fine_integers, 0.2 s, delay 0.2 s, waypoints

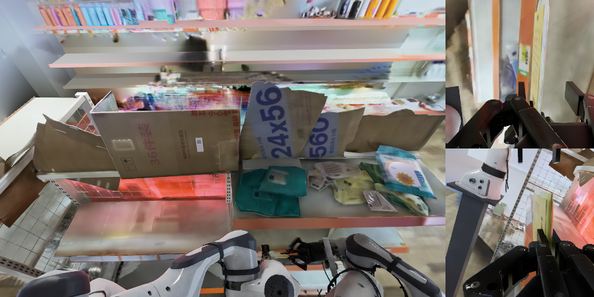R 205 -230 151, -7 100 -7, 91 9 41, 9. L 160 -133 230, 42 -11 -90, 91 10 41, 50. Camera -57 33 1085, 70 0 -72, 0 -100 0
20530,-22982,15063,-9507,-15926,-14200,851,15999,-13319,23013,18616,20007,2862,5006

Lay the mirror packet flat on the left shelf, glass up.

20513,-22772,15070,-9582,-15875,-14170,1,15963,-13381,22947,18602,20009,2887,4990
